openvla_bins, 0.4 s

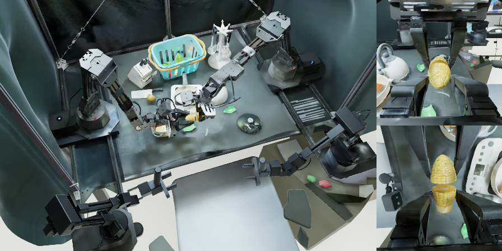R 48 -40 1337, -30 58 76, -21 -82 54, 33. L 10 -30 1335, 96 -11 24, 23 82 -53, 34. Camera 1212, 0 -55 -83

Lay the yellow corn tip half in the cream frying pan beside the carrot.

133 128 129 128 128 128 2 119 129 127 128 128 128 0
